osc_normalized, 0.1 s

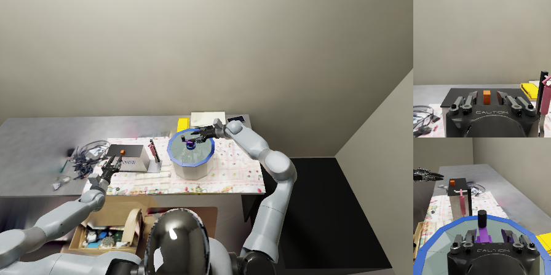R 698 11 266, 27 84 -47, 95 -30 1, 51. L 603 439 240, 98 -9 -20, -9 -100 0, 39. Camera -51 -62 1164, 64 -2 -77, -5 -100 -2

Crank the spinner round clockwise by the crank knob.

[0.003, 0.064, -0.021, 0.010, 0.000, -0.012, -0.03, 0.000, 0.000, 0.000, 0.000, 0.000, 0.000, 0.21]
